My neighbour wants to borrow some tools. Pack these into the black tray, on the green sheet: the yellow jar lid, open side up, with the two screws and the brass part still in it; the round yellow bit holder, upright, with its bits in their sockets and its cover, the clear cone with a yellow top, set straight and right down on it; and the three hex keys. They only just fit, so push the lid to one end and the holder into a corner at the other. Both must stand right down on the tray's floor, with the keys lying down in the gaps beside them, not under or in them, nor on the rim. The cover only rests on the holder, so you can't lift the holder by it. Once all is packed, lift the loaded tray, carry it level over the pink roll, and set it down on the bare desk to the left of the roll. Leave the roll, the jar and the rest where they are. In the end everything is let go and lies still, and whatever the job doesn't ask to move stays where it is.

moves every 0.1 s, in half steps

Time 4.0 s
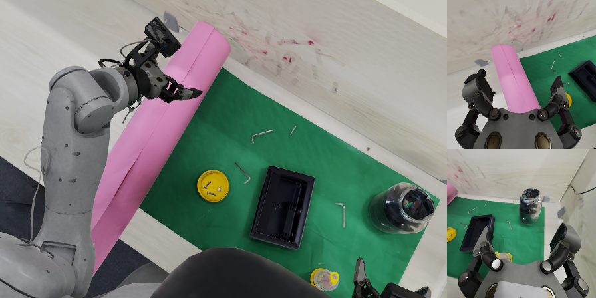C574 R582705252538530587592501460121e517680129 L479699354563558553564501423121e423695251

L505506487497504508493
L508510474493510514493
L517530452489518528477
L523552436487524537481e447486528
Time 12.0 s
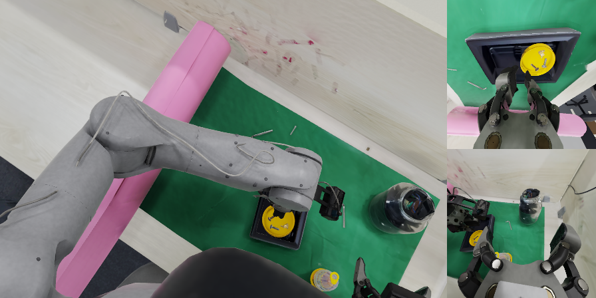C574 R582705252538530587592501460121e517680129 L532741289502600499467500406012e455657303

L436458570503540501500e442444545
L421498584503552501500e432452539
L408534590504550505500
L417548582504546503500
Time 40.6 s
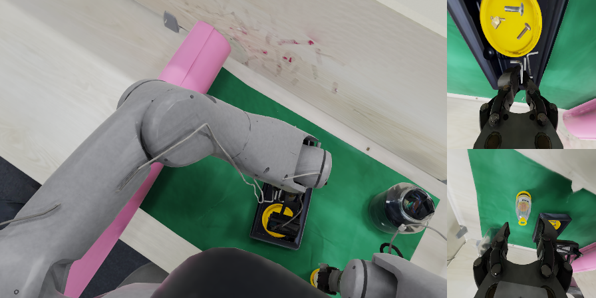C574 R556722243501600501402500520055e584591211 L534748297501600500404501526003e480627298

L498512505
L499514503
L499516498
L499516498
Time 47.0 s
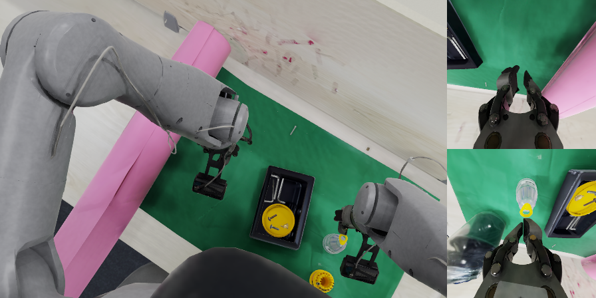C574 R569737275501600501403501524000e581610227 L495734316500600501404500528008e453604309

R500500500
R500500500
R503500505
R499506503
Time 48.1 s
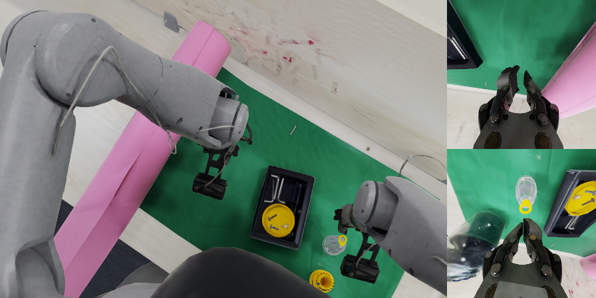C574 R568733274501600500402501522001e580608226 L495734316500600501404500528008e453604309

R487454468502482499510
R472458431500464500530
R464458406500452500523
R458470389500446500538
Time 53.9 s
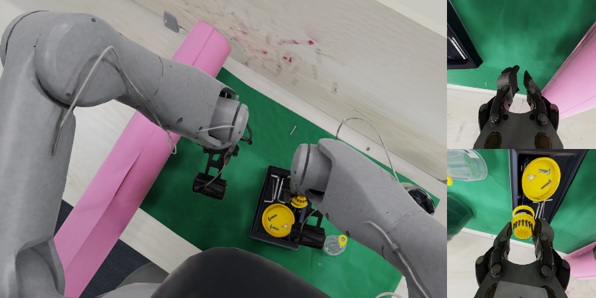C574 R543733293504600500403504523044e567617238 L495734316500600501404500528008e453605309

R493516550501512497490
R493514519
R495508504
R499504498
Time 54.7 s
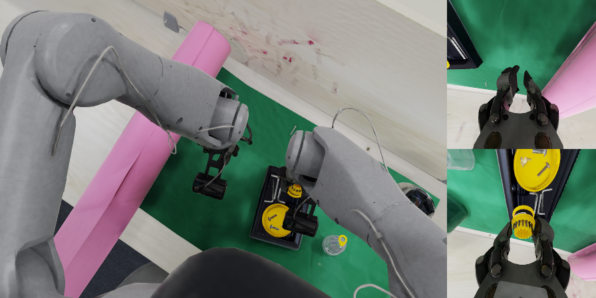C574 R542735297504600500404504526044e564622241 L495734316500600501404500528008e453605309

hold
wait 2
R499514498
R498526496
R498522496
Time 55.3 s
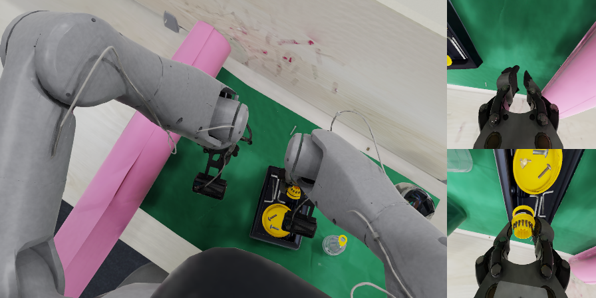C574 R542738296505600500404504527044e563624241 L495734316500600501404500528008e453605309

R500520500
R501520502
R500520500
R498516501
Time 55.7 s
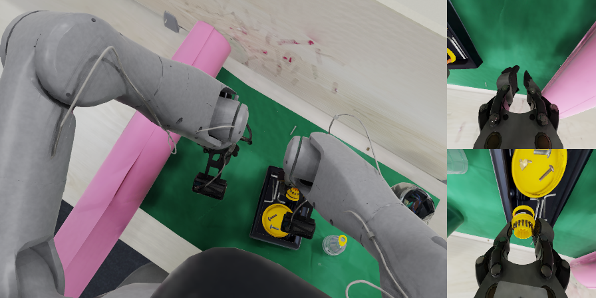C574 R542741296505600500404505527044e563626241 L495734316500600501404500528008e453605309

R499516503
R498516501e507522497
R500510500e509516496
R498506501
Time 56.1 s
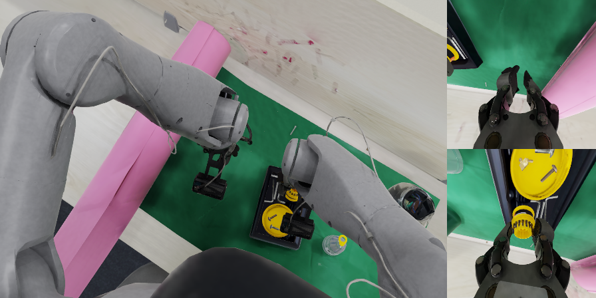C574 R542744296505600500404505526044e563629241 L495734316500600501404500528008e453605309

R503504505
R500504504501500502514
R500502500501500502513
R500500500500500500511
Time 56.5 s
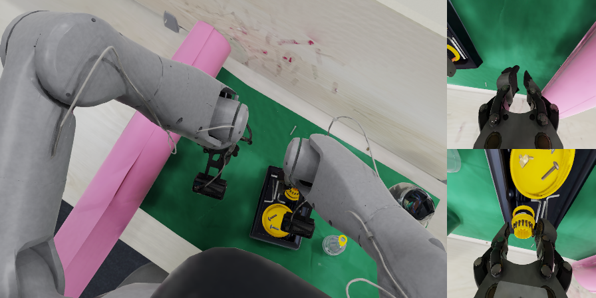C574 R543744297505600500404504527054e563630241 L495734316500600501404500528008e453605309

hold
hold
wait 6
R500480500
R501458497
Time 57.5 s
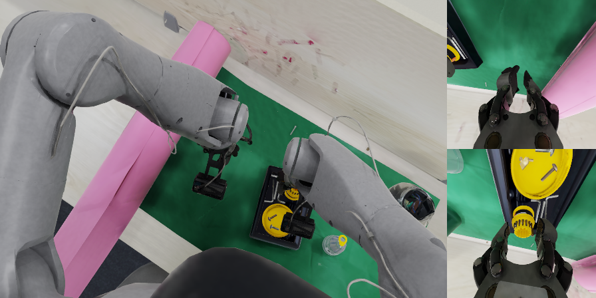C574 R542742296505600500404505526055e565628240 L495734316500600501404500528008e453605309

R514424482501498502500
R525402468501496502500
R548408442501494502500
R558426422502492504500
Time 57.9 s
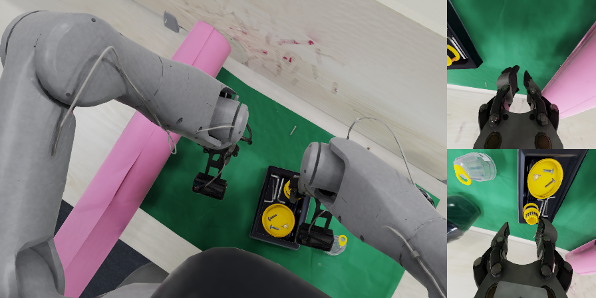C574 R548726287503600500403503522055e574613233 L495734316500600501404500528008e453605309

R570454405502492504500e583442414
R574472399502492504500e581458409
R564504406502494504500
R558526417502494504500
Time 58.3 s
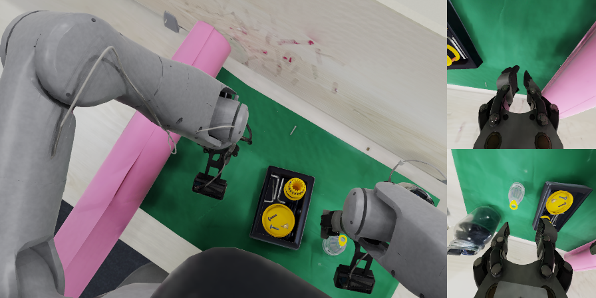C574 R561723269501600501401501515055e587606218 L495734316500600501404500528008e453605309

R534540446
R517544474
R501528493
R500512496
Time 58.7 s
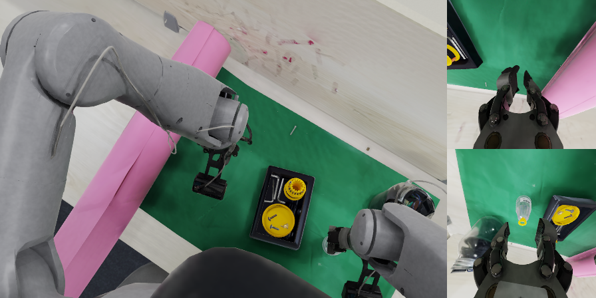C574 R565730263500600501401500515055e590609216 L495734316500600501404500528008e453605309

hold
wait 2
R500524500500508500500
R500542500500516500500
R496546495498516501500
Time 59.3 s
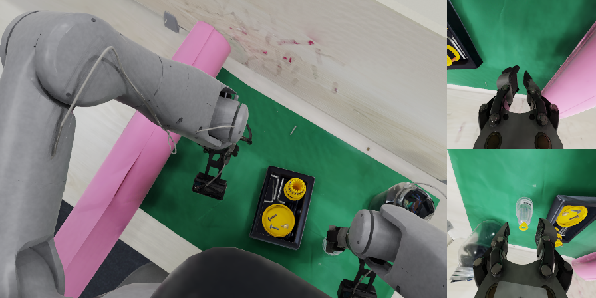C574 R565735263501600501402501521055e591612217 L495734316500600501404500528008e453605309

R495526498500508500500
R496520500500508500500
R496520502501510502500
R497522499501508502500
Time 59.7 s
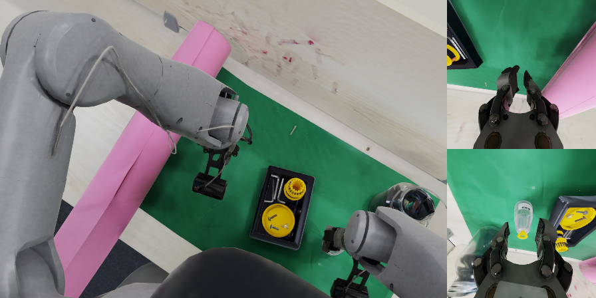C574 R565740263501600502404500527055e591617218 L495734316500600501404500528008e453605309

R499518498500506500500
R498514501498506501500
R498514501498506501500
R498514501500506500500
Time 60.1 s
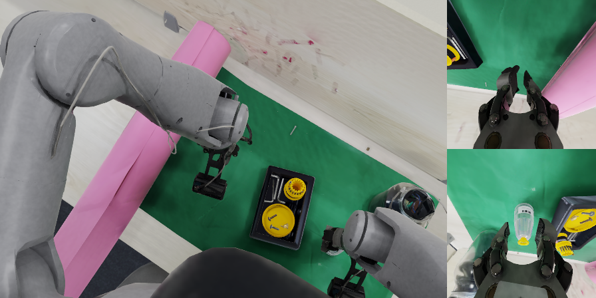C574 R565743263501600501405500531055e591620218 L495734316500600501404500528008e453605309

R497514499500506500500
R496508502500504500460
R498502501500502500460
R498500501500502500460
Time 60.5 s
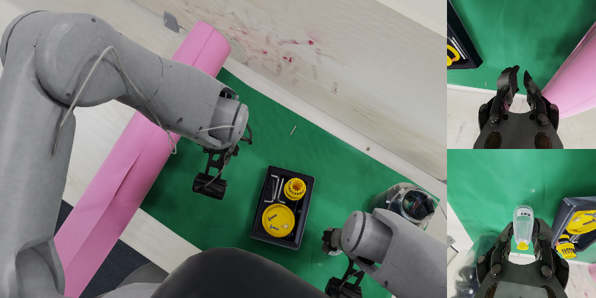C574 R565744263501600501405501533038e591621218 L495734316500600501404500528008e453605309

R498498501500502500463
R498498501501500502463
R498500501501500502463
hold
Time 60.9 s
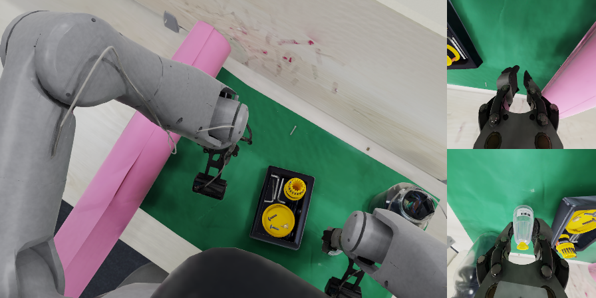C574 R565744263500600501406500533038e591621218 L495734316500600501404500528008e453605309

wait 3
R498490501
R498480501
R501482502
R503492501
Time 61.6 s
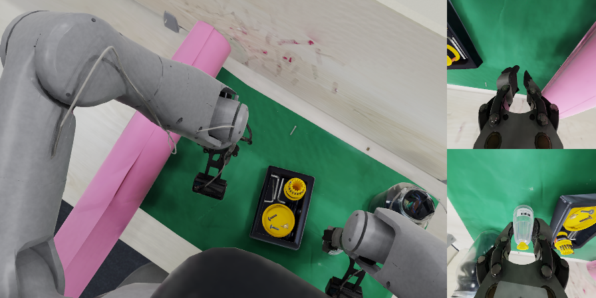C574 R564742264500600502406500533038e592619218 L495734316500600501404500528008e453605309

hold
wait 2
R496480506
R493464512
R483436530502502499490
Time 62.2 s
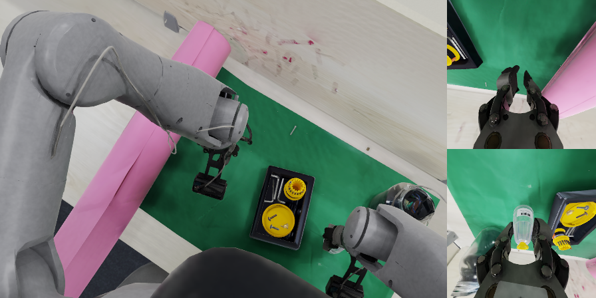C574 R563737265500600500406500534038e591617218 L495734316500600501404500528008e453605309

R475416541
R460422565502498499490
R451442583501494497490
R439468595500492496490
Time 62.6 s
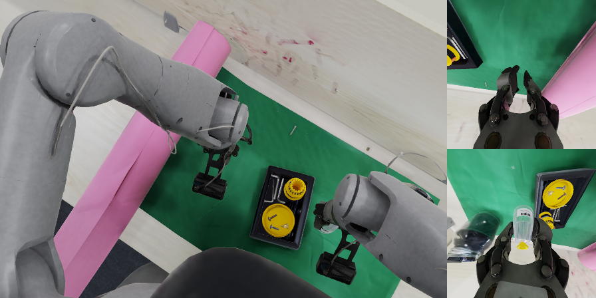C574 R555724277501600500406501533038e584611224 L495734316500600501404500528008e453605309

R435486602502490495490
R436500593500490496490
R438504585498490496490
R459516557501492497490
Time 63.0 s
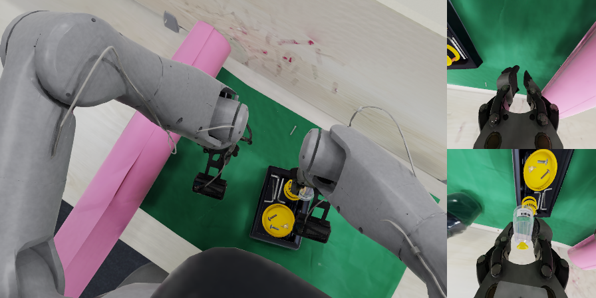C574 R544723295504600500404504528038e571614236 L495734316500600501404500528008e453605309

R475526532
R491520509
R497508504
hold
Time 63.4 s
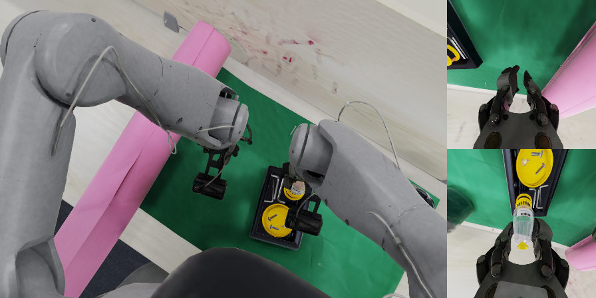C574 R542726297504600500404504526038e567617238 L495734316500600501404500528008e453605309

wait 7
R500514500500500500508
R502526499
R501520497
R499516498
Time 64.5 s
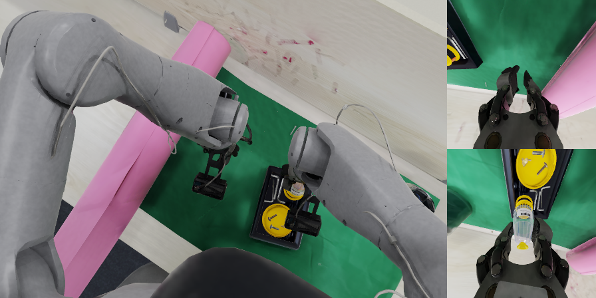C574 R542729297504600500404504526038e567620239 L495734316500600501404500528008e453605309

R500518500
R499520498
R499512498
R500510500
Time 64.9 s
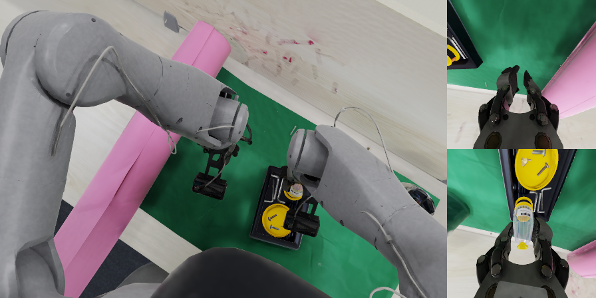C574 R542732297504600500404504526038e567622239 L495734316500600501404500528008e453605309

R500512500
R500516500
R499516498
R499510498
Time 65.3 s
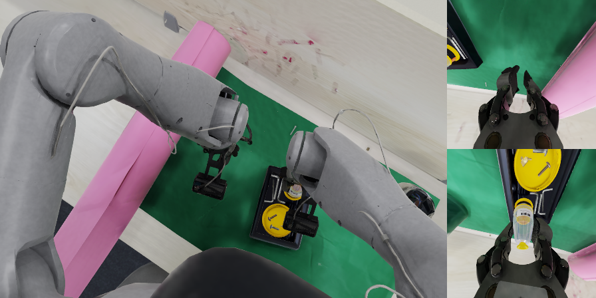C574 R542735297504600500404504526038e566624240 L495734316500600501404500528008e453605309

R500504500500500500516
R501500502500500500516
R500500500500500500511
hold
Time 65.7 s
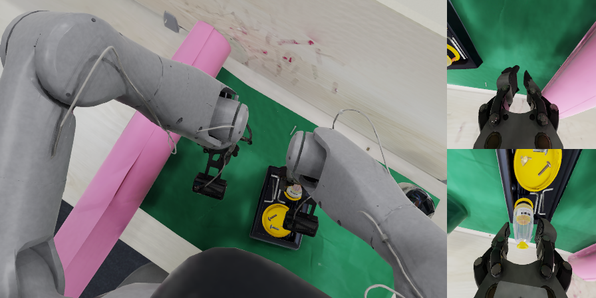C574 R542735297504600500404504526053e566624240 L495734316500600501404500528008e453605309

hold
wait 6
R500478500
R500456500
R502412504
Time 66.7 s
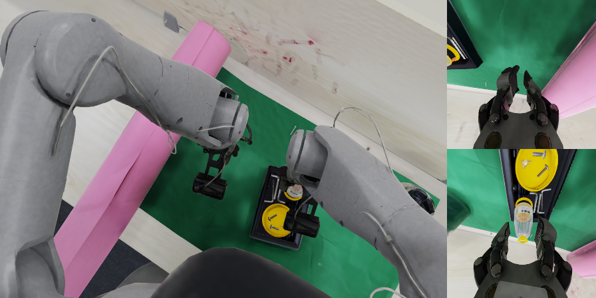C574 R542730296504600500404504526053e567619238 L495734316500600501404500528008e453605309

R504384503
R530390488501500497500 L519502484
R553412468 L536504469
R583448441496502495500 L572508441499502498510
